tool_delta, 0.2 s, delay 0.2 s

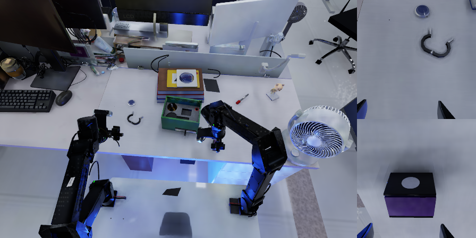R 218 868 401, 22 97 -4, 16 0 99, 58. L -291 774 416, 4 72 70, 100 1 -7, 63. Camera 932, 2 85 52, 100 -2 0

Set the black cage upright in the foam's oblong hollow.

R492501505500536498505 L500500500500500500501
